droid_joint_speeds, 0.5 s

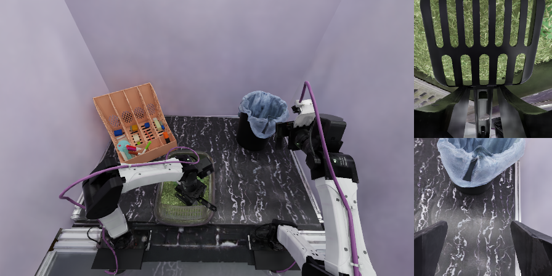R joints -7 55 73 -42 -8 -13, 289 -326 348, 91 1 -41, 8 -98 17, 88. L joints -58 99 69 -58 -2 -111, 151 13 74, 4 -2 -100, 79 -61 4, 35. Camera -129 -14 809, 65 -1 -76, 1 -100 2

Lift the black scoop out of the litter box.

[0.00, 0.00, 0.00, 0.00, 0.00, 0.00, 0.00, 0.00, 0.01, 0.02, 0.00, 0.00, 0.00, 0.61]
